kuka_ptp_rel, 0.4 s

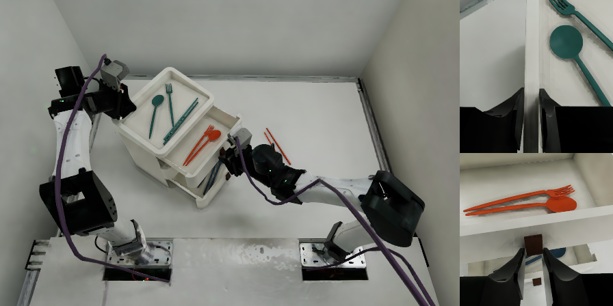R joints 56 82 39 29 7 2, 263 41 181, 65 71 -27, 74 -67 0, 18. L joints 19 85 79 -40 43 34, 391 333 266, 70 -49 -52, -56 -83 2, 16. Camera -182 37 964, 50 -1 -87, 0 -100 2

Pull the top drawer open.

R: PTP_REL {A1 0.07, A2 -2.57, A3 -1.92, A4 -0.65, A5 0.05, A6 0.04}
R: GRIP(0.0)
L: PTP_REL {A1 -0.03, A2 -0.05, A3 -0.01, A4 -0.02, A5 -0.02, A6 -0.03}
L: GRIP(0.0)
